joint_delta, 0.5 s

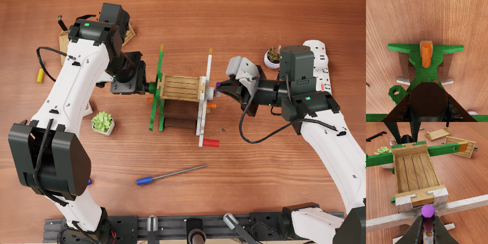R joints 9 80 53 -20 -49 -40, 322 -76 201, 34 81 -48, 93 -37 3, 9. L joints -12 109 96 -74 18 -94, 353 124 152, -1 -31 -95, 99 -13 3, 24. Camera 27 19 880, 30 0 -95, -3 -100 -1

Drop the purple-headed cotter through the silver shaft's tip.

R497503481526502501491 L500500500500500500476
